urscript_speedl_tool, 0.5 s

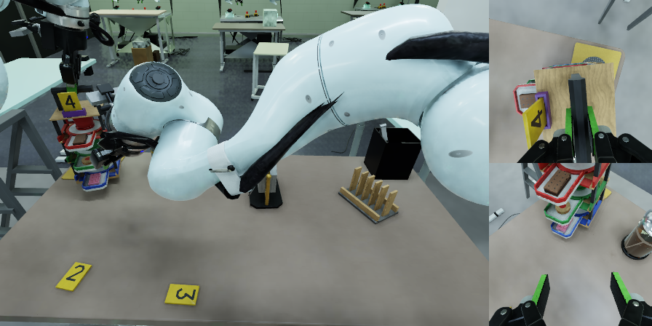R -295 370 560, -51 70 50, 69 -1 72, 78. L -469 269 742, -25 97 -6, -27 -1 96, 19. Camera 563, 0 57 83, 100 -1 0

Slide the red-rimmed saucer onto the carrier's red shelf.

speedl(in_tool([-0.001, 0.000, 0.000, 0.00, 0.00, 0.00]), a=5) # right
rq_move(32) # right
speedl(in_tool([0.052, 0.115, 0.024, -0.14, -0.02, 0.53]), a=5) # left
rq_move(254) # left
